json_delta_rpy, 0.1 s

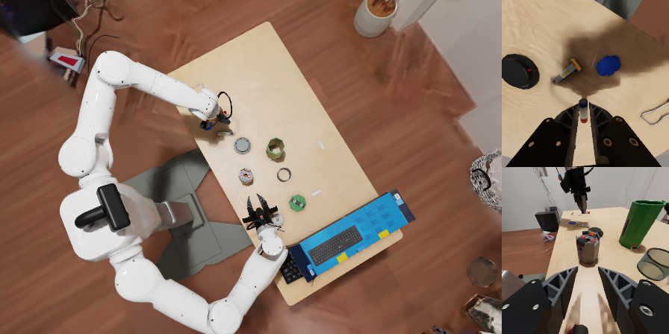R 423 -119 69, 7 86 -51, 100 -9 0, 36. L 444 265 65, 17 3 -98, -51 86 -7, 13. Camera 388 -162 1407, 6 12 -99, 90 -43 0

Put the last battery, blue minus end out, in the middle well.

{"right": {"grip": 0.42}, "left": {"position": {"x": -0.8, "y": -8.7, "z": 7.9}, "rotation": {"roll": -2.6, "pitch": 2.5, "yaw": 1.7}, "grip": 0.00}}
